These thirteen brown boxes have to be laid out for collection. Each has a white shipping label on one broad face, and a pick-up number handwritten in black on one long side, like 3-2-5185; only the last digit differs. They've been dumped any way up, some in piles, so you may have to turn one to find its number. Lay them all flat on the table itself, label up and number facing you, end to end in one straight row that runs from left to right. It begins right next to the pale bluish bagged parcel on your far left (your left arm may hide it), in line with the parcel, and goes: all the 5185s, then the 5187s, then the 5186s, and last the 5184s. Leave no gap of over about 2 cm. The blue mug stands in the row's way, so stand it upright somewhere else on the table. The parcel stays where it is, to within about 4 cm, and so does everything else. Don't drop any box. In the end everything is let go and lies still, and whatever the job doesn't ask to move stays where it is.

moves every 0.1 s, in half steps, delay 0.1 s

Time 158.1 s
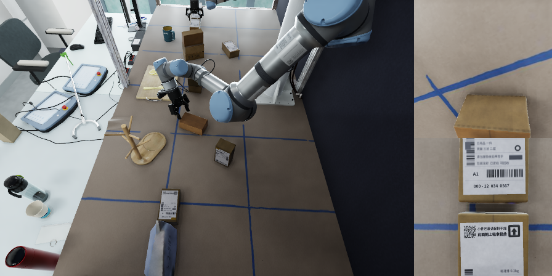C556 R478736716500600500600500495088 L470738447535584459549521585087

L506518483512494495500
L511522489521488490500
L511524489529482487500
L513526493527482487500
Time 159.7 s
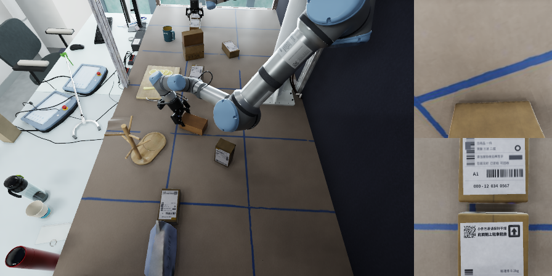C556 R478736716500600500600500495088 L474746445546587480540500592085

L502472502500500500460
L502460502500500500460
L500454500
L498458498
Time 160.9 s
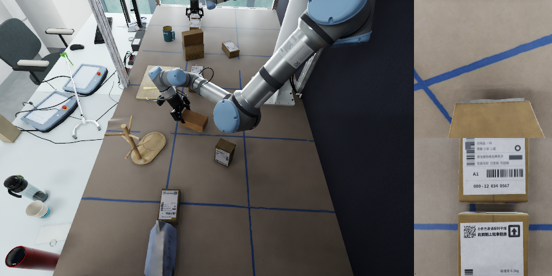C556 R478736716500600500600500495088 L474738445546587480540500592085

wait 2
L499502506502502502490
L500496524511508507490
L505486548526516516490
L516470579541526526490
L535446607556534535490
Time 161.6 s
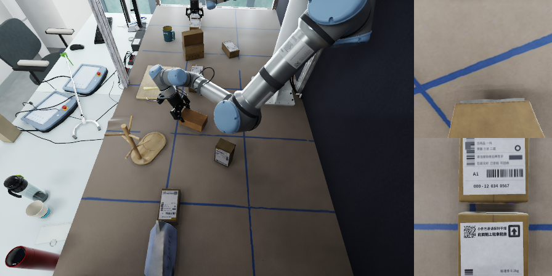C556 R478736716500600500600500495088 L474737447542589483542497591085

L558414633568542541490
L583376646579546544490
L610342650583550546490
L631318640583550542490
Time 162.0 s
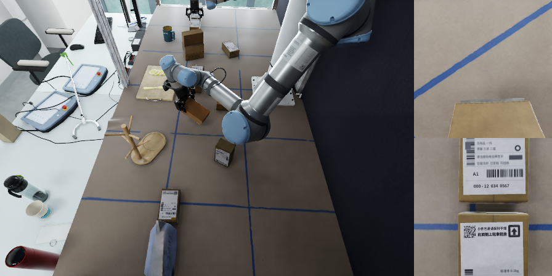C556 R478736716500600500600500495088 L480726464523597506560481577085

L609352604563538532490
L613352585557534526490
L605366568548528521490
L590390551540524516490
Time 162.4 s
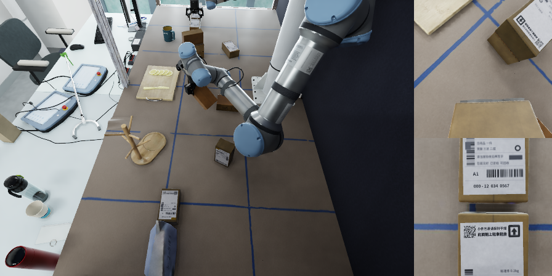C556 R478736716500600500600500495088 L493707477512595530575471559085

L566422534527516511490
L544452520517510506490
L527476509508506503490
L517488506
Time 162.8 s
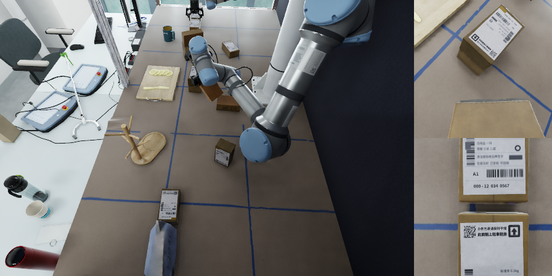C556 R478736716500600500600500495088 L500698481510591540580469551085

L510496503
L506500503
L504500502
hold
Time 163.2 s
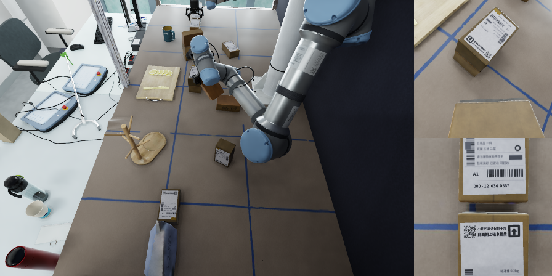C556 R478736716500600500600500495088 L501697481510591540581469550085

hold
L501506506500502500490
L501516526505508506490
L502532556509516511490
L505550594516524518490
